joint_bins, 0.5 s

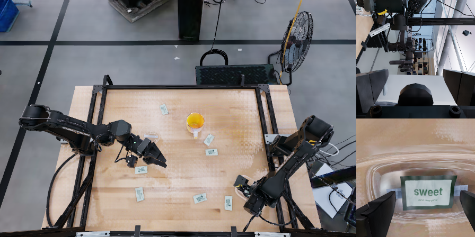R joints 54 95 47 -42 -1 -6, -197 -314 21, 2 -1 -100, 50 86 0, 62. L joints -5 76 35 38 27 90, -122 66 276, -54 -84 -3, -1 -3 100, 79. Camera -301 6 1049, 42 1 -91, 1 -100 -1

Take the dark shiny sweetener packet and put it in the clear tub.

128 116 141 104 128 128 200 128 128 128 128 128 128 255
